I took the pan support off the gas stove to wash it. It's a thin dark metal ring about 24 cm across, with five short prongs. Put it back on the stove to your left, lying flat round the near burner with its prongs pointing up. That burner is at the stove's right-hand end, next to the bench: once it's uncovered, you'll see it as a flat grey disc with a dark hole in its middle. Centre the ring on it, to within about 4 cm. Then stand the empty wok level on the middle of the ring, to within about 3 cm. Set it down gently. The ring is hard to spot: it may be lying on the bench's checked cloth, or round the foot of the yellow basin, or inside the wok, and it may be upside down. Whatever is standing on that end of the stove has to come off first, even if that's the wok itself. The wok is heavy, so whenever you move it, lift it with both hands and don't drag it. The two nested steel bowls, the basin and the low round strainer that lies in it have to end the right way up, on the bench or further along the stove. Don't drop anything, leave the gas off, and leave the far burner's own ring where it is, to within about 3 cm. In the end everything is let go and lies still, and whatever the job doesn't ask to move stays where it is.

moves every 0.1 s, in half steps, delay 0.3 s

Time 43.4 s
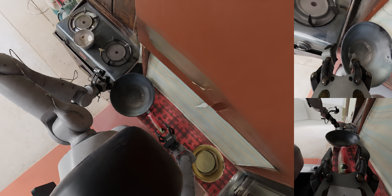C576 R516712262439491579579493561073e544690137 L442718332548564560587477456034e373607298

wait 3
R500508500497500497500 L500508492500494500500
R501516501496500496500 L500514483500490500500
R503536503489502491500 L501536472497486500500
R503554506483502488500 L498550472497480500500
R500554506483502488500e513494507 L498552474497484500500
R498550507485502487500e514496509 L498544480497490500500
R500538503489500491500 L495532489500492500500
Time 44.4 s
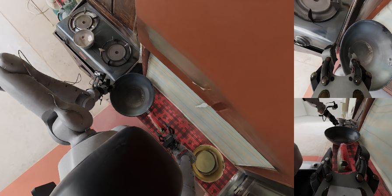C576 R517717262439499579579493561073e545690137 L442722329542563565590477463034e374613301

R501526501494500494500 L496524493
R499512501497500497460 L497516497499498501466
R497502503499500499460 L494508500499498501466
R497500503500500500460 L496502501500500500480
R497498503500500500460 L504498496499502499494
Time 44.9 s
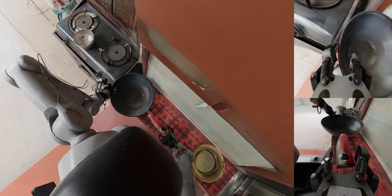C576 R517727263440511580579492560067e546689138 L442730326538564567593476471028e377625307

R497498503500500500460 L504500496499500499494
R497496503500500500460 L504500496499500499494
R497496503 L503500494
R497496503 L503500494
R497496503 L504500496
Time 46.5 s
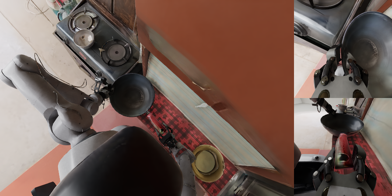C576 R516727262440513579579493561054e547689138 L440729326536565567593477471007e376623306

R429434588507494502460e493536582 L414450566504494499496
R429434590507494502460e490532590 L415450570506494500496
R434440596506496500490 L427454586e515446475
R438444603507500502490 L437458599e516462488
R444452606507504502490 L454464614504504502496
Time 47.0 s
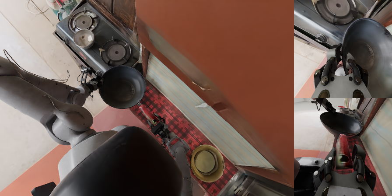C576 R502713278437515576576491565052e545695151 L423715338534564569594474477006e373601293

R450458606506506503490 L462470619504506502496
R458464609504508502490 L479474628507508499496
R464468610504510502490 L487478634506510497496
R468470608506510503490 L496482637504510499496
R471474608506512503490 L499482637504510499496
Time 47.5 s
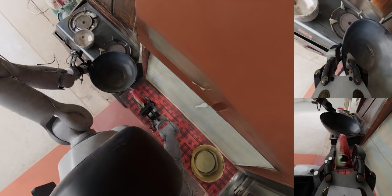C576 R488706302438514577576490564051e538700175 L409708363535564569594476475006e375596291

R471474608504512502490 L503482639506510497496
R469476610503512503490 L501484637506510497496
R471480605503512503490e450464589 L501488632504510499496
R472486601503512500490 L502490626504510499496
R482500568503508500490 L502506584504506496496
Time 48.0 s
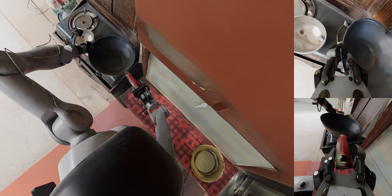C576 R480703328445513582582489557051e528697197 L407706396541563566591476466005e375609301

R489514538 L503522547504502496496
R495518518 L502526517
R500518508 L501526504
R504520502 L502526496
R506522500e511496503 L503528492
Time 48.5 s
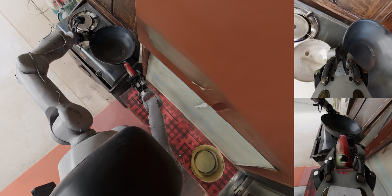C576 R475705345449512585585488552051e520690212 L407708418546561565588475460006e380629310

R507520502e513496502 L502526490
R508518500 L502524487
R511516500 L502522487
R511516500 L502520487
R511516500 L505520487
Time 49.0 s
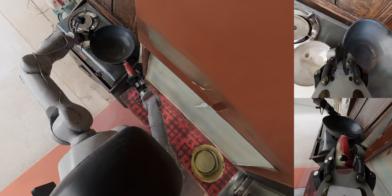C576 R474706345449510585584488552051e521688213 L407710419546559566589475461006e381631311

R511516500 L505520487
R511516500 L503520489
R511516500 L503520489
R511508500503504494490 L505512487502502496496
R511500500509504489490 L505504487507502490496
R511490500512504486490 L504496490507502487496
R507480502512504486490 L504488493509502486496
R503482503509502492490 L503490497507502490496
R501484504 L504494499
R504486504 L506494500
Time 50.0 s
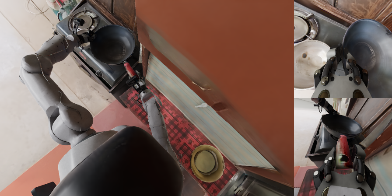C576 R475707345450510586584479551051e522689212 L407710418550553569587472459006e381632311

R504486504 L506494500
R503486506 L506492500
R503484506 L504492502
R503484506 L504492502
R503484506 L503492500
R507484513 L508492509
R511484520 L514492517
R511490520 L514494517
R508494514 L511500512
R504498510 L507504504
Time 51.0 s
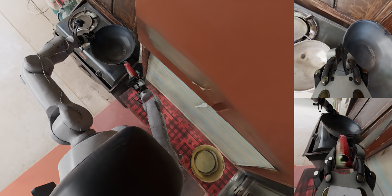C576 R475707345451510586583475550051e523688213 L408710418551551569586471459006e381633311

R504502507 L504508502
R503500506 L504508499
R504498504e508496503 L504506499
R503498503e508496503 L504506496
R504498502 L504506496
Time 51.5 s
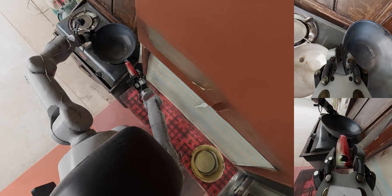C576 R476707347450509586583475550051e522686215 L409710421551549570586470458006e383636312

R504496502 L504506496
R504496502 L504506496
R504498502 L504506496
R504498502 L504504496
R503498503 L504504496
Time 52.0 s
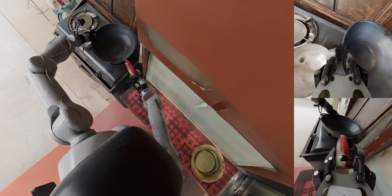C576 R476707347451509586583475550051e523686215 L409710421551549570586470458006e383636312

R503498503 L504504496
R503498503 L504504496
R503498503500502500514 L504504496499502499530
R501498501500502500514 L504504496499502499530
R500502500500500500511 L500504497500500500522
R493504496 L496498501501498501505
R493506496 L496498501
R494502497 L496498501
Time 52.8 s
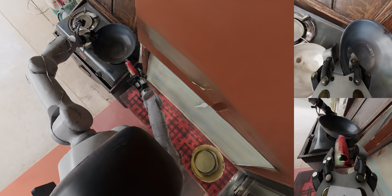C576 R478706348453508588584475548062e523686215 L410711420553549569585469457031e383637312

R496502498
R502498490 L494490497
R506496480 L495484491
R519490459 L485462484
R530486441 L479448476
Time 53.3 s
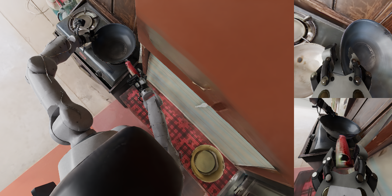C576 R477707348452508587584475549063e524686214 L410711420552550570585470458034e382635312

R535482433 L477440473
R535484433 L478442471
R528488451 L484458477
R519494468 L489472486
R509498486 L497490491
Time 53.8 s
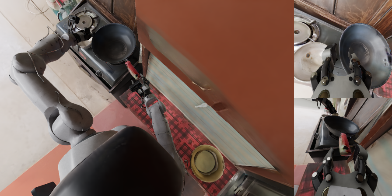C576 R482703336451508587584475549063e531692204 L406700415552549570586470458034e378624308

R504500496
hold
hold
hold
hold
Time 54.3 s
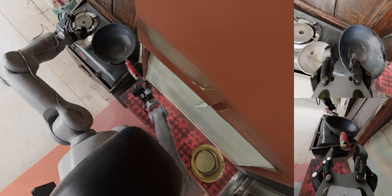C576 R485702330452508587584475549063e534695197 L404695412552550570586470458034e377618305

hold
hold
hold
hold
hold
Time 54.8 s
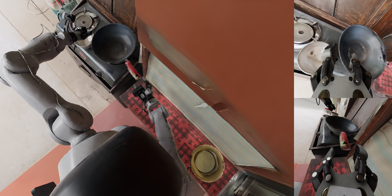C576 R485702330452508587584475549063e534695197 L404695412552550570586470458034e377618305

hold
hold
hold
hold
hold
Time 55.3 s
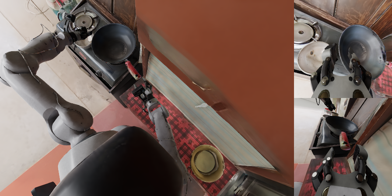C576 R485702330452508587584475549063e534695197 L404695412552550570586470458034e377618305

done
